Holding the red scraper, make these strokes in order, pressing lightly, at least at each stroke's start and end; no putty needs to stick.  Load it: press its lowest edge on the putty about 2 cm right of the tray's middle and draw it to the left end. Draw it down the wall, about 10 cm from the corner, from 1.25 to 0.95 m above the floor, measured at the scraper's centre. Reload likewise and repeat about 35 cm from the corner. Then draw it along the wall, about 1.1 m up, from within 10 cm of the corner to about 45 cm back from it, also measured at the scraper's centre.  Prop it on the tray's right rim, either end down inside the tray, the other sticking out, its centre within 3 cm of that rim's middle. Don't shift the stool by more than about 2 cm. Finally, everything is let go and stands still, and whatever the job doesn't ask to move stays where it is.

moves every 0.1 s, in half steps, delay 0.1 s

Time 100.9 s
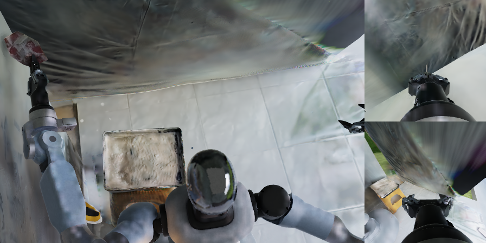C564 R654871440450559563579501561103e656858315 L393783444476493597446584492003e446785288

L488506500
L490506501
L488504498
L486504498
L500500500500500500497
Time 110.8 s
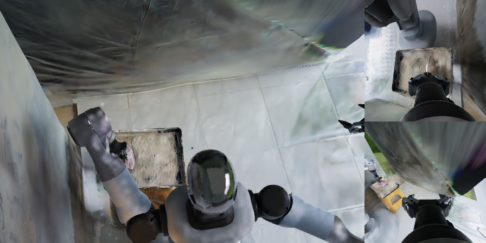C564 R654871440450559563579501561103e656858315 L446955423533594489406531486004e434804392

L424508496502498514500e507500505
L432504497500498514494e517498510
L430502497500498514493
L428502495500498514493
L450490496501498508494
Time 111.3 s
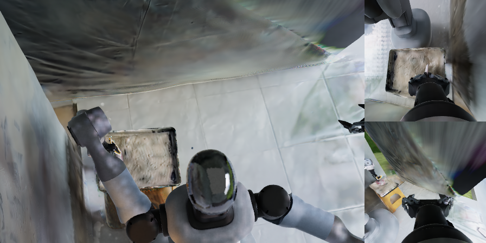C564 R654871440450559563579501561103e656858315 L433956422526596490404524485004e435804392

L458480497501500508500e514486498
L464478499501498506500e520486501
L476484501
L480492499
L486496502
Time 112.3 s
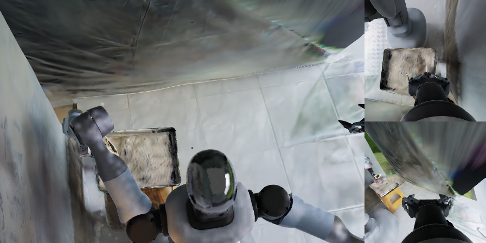C564 R654871440450559563579501561103e656858315 L423953421522597491403520484003e436803392

L500500500
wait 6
L498502500
L496504499
L494506499
L492506499
L494506499
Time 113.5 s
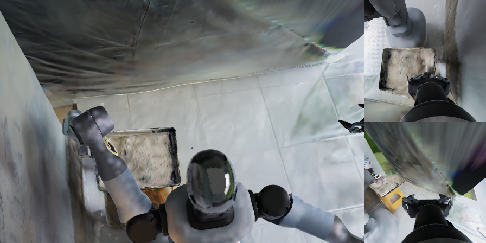C564 R654871440450559563579501561103e656858315 L422954421522597491403520484003e436803393

L494506501
L492506501
L492506501e507508511
L500500500
L500500500500500500497
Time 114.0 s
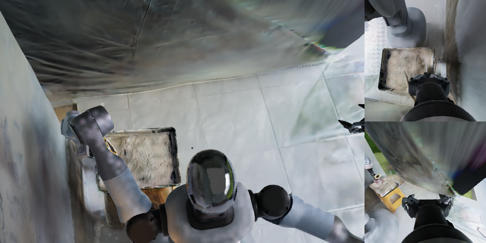C564 R654871440450559563579501561103e656858315 L422955421522597491404521484003e436804393

L500498500
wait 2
L498472512505498505497
L497444522513494510497
L495400538524486517497
L495372540532480520497
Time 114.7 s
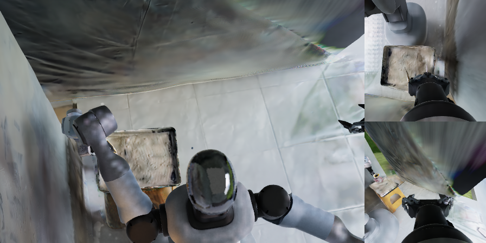C564 R654871440450559563579501561103e656858315 L421947425517598498403517481003e441797388

L497358538536476519497e543394372
L496360528536474515497e528408356
L505356527537472507497
L499356522538470505497
L494356513538472503497e520458341
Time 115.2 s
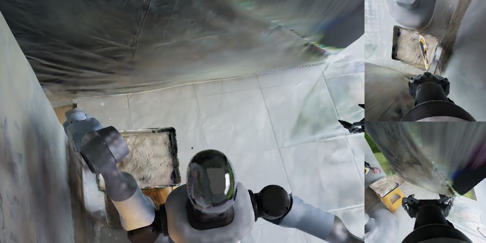C564 R654871440450559563579501561103e656858315 L420912434500595532409513462003e453775358

L493356505536472499497e506474329
L502352502537472493497
L495354493537474493497
L488356482537476493497e516520341
L487356474536476490497e505536337
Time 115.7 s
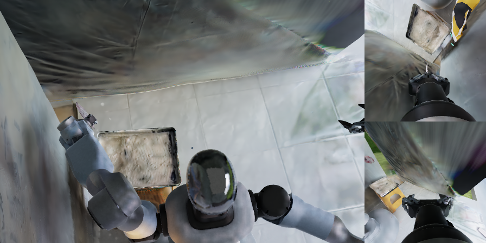C564 R654871440450559563579501561103e656858315 L417875434491580559422531446003e462770321

L494354471538482489497
L489356462537482491497
L484362452537482491497e519568365
L483364445537484491497e503582365
L490366440540488489497
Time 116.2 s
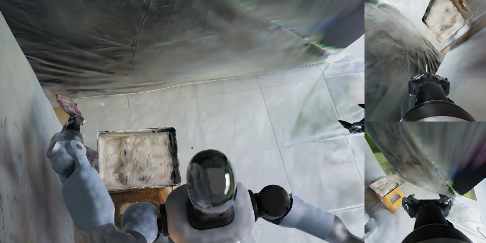C564 R654871440450559563579501561103e656858315 L413840424485559579436555447003e467783286

L483368431539488493497
L479372425537488495497e514596405
L482374421537488495497e500604409
L492370418539492495497
L493374412537492495497
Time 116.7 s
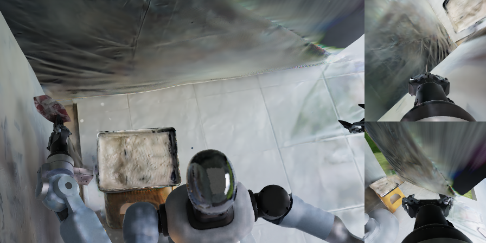C564 R654871440450559563579501561103e656858315 L410808406479532593446575462003e472805262

L484388407535492494497e503592448
L478398406533492496497e480596451
L482424433525496497497
L480452455514498498497
L488482480506500499497e465532487
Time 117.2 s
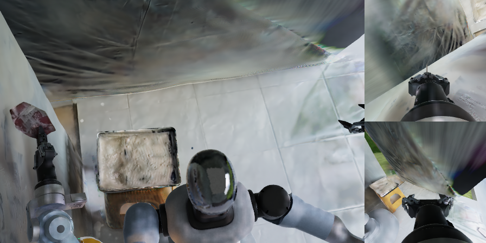C564 R654871440450559563579501561103e656858315 L405785386474509596451585479003e473823252

L495492491e469526490
L506492499
L504496501
L504496501
L502496500
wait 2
L498500498
L494500497
L492500497e452530494
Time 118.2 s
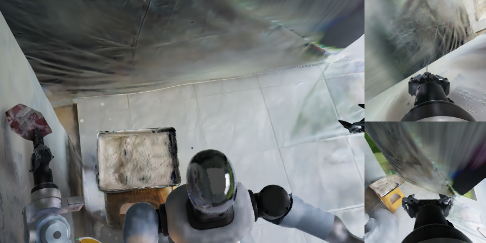C564 R654871440450559563579501561103e656858315 L404783384474507596451585481003e469827250

L490500497e436540494
L496492498
L492494497
L490498497e460524501
L488500496e451528502
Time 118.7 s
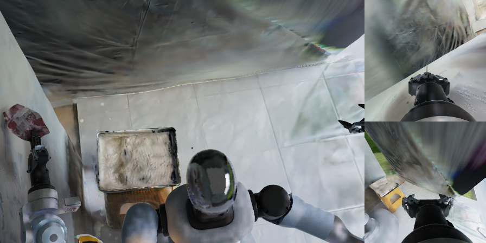C564 R654871440450559563579501561103e656858315 L402783384475507596451585481003e460832250

L500500500
L500500500500500500497
hold
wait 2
L498512500
L500522500498500498497
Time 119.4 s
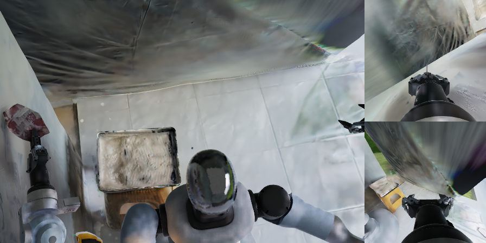C564 R654871440450559563579501561103e656858315 L402783384475507597451585481003e455836249

L504548501495500495497
L508568499493500495497e493546493
L508588499491500495497e491560493
L508596501491502493497
L506600501491502493497
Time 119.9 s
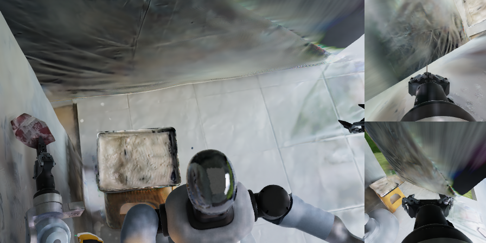C564 R654871440450559563579501561103e656858315 L403799383475513596454586476003e455845248

L504602501489502493497
L504604501487502490497
L504604501487502490497e498554500
L504602501485502490497e494554501
L508598501485502490497
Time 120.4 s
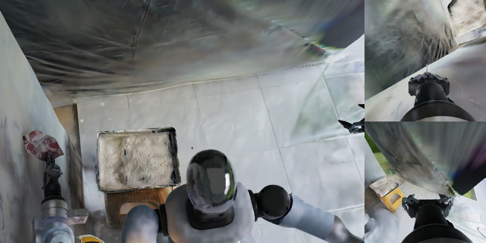C564 R654871440450559563579501561103e656858315 L403825383477526594460586467003e457856247

L506598501483500492497
L506602501483500490497
L506592501483500490497e496526503
L504582501485500492497e487526504
L504552502491502495497
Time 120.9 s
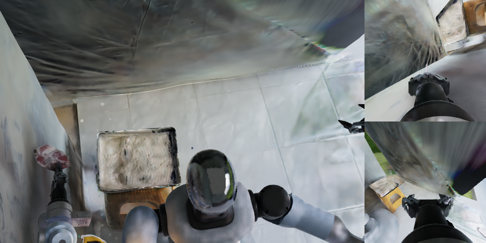C564 R654871440450559563579501561103e656858315 L403849383479541589467582454003e458862247

L504534502495502495497
L502518502
L504508502e492510503
Le492508503
hold
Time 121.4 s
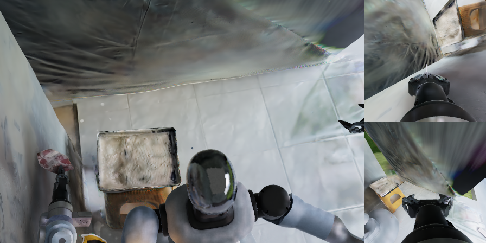C564 R654871440450559563579501561103e656858315 L404855383480545587468581451003e457865247

hold
L500502500
L496506499
L492506499
L492506499e485522506
L492506499e483526508
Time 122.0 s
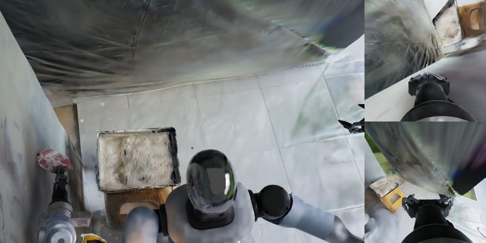C564 R654871440450559563579501561103e656858315 L403857383481545587469581451003e456866248

L500500500
L500500500
hold
hold
hold
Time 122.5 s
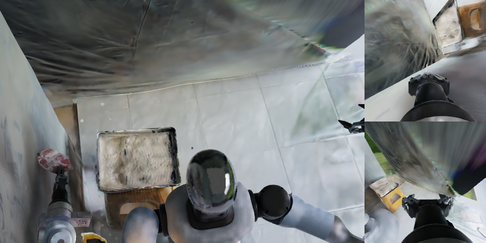C564 R654871440450559563579501561103e656858315 L403857383481545587469582452003e453866249

L509484509491502507497
L520466521484504514497
L530446546475506525497
L536434563468506532497
L525432576467504536497
L504432581471500535497
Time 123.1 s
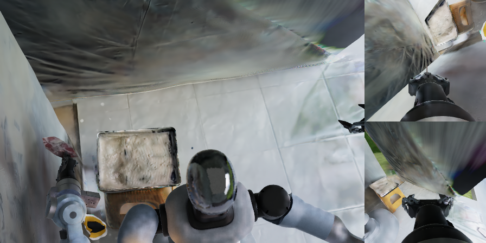C564 R654871440450559563579501561103e656858315 L409845393474557578454564439003e440842254

L494440592476498533497
L489444601480498532497
L482456613480498530497
L473460619480496530497e517348637
L464466624480492532497e537358650
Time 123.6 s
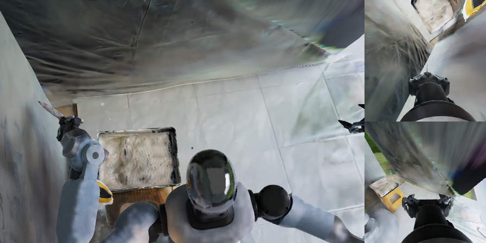C564 R654871440450559563579501561103e656858315 L406830418454560566441535427003e431802280

L458470626482490534497
L451476619484488530497
L441478611488486529497
L453486581491490521497
L473496553494494513497e527476572
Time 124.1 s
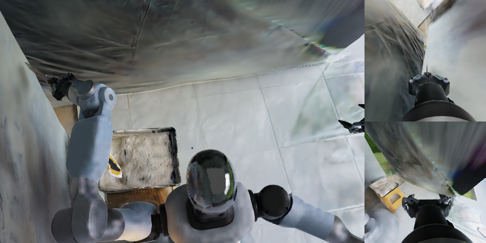C564 R654871440450559563579501561103e656858315 L394823445434552553443510419003e440777315

L487496525497498508497e520488533
L493500507
L496500499
hold
hold
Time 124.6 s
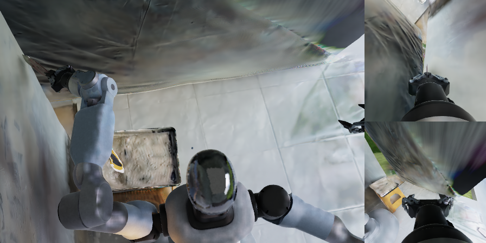C564 R654871440450559563579501561103e656858315 L391822452429550550444505417003e443774324

hold
L498502502
L498502502
L494500499
L492500499
L490500499
L490500499
L490500499
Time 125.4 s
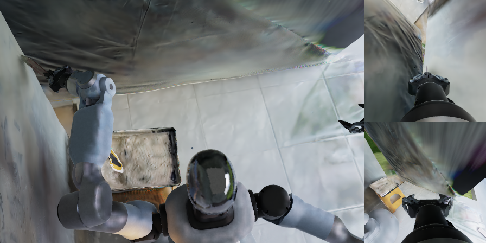C564 R654871440450559563579501561103e656858315 L390822452429550550444504417003e443774324

L500500500
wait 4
L501500490
L503500478
L510500453
L517500432498498500497
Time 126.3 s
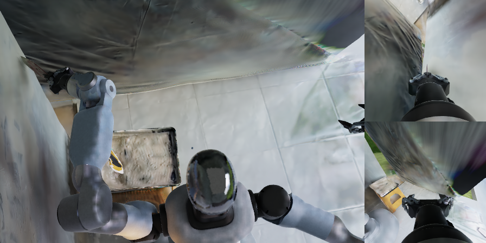C564 R654871440450559563579501561103e656858315 L390822449429550550444504417003e443774320

L521498414498496500497
L524498406
L523498400500498500497
L521500398500496498497e527532403
L521500400
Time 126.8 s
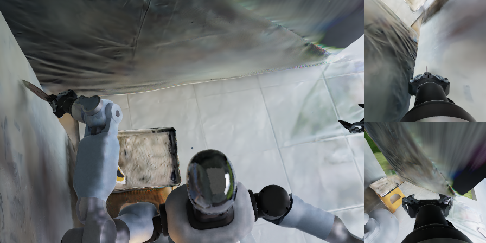C564 R654871440450559563579501561103e656858315 L395822426428551547447503415003e446779300

L519498400502498500497
L519500400502498500497
L519500400502498502497
L519500400504498501497
L519500400506498501497
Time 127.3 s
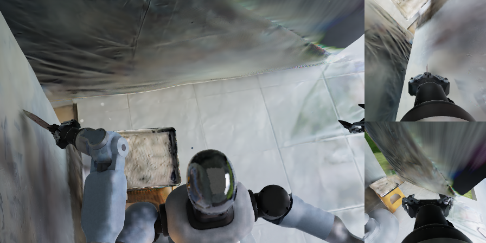C564 R654871440450559563579501561103e656858315 L400822400426550545450504414003e453793276

L519498400506496501497
L521500400506496501497e551594420
L519498402508496503497e554602426
L517500399508494503497
L515502411508494501497
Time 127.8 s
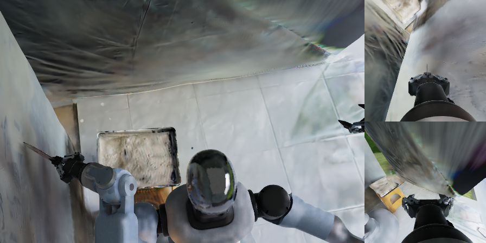C564 R654871440450559563579501561103e656858315 L404822374424548544453507412003e463815256

L514500423510496501497
L509500447506498501497
L506498469504498501497
L504500486
L501500496
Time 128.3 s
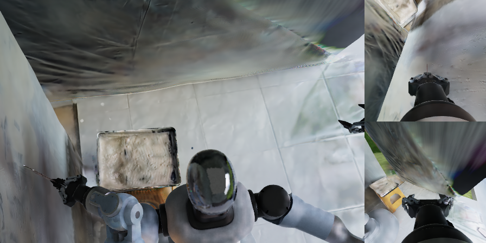C564 R654871440450559563579501561103e656858315 L407822359422546543456511411003e470833248

hold
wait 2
L498502498
L497502496
L495500493
L493500493
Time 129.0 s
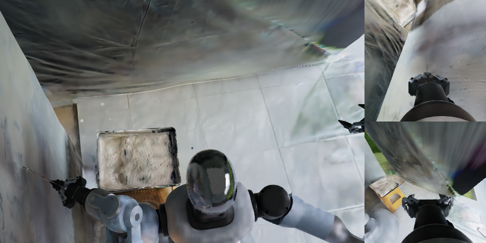C564 R654871440450559563579501561103e656858315 L406822358422545544456511411003e470834248

L500500500
hold
L502500500
hold
hold
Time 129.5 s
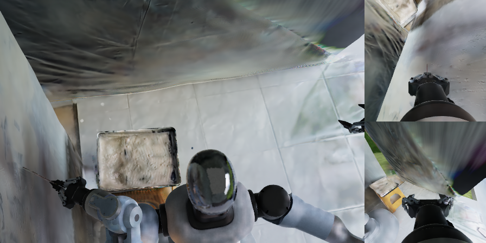C564 R654871440450559563579501561103e656858315 L406822358422545544456511411003e469833249

L513512524492506497497
L528526546483510494497
L540552578467516490497
L546572601457520486497
L551586603451522486497e450344592
L554592598449522485497e445348616
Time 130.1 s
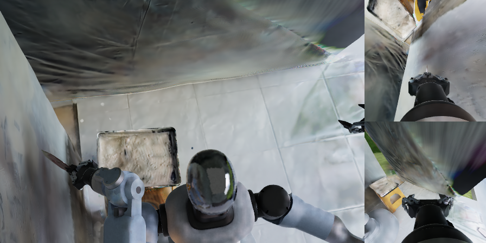C564 R654871440450559563579501561103e656858315 L415834375432562540445494416003e467812259

L561594592451524486497
L565596587451524486497
L570600580451522488497
L573604574453522488497e455412682
L574606566455522486497e444438686
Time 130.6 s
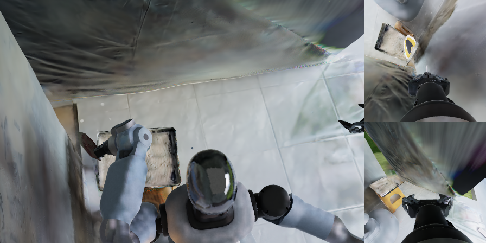C564 R654871440450559563579501561103e656858315 L432859397448583520428470437003e458780295

L579610561458522483497
L582610555460522483497
L580612549462522485497e469502692
L581614543466520484497e460526688
L585618541466518482497
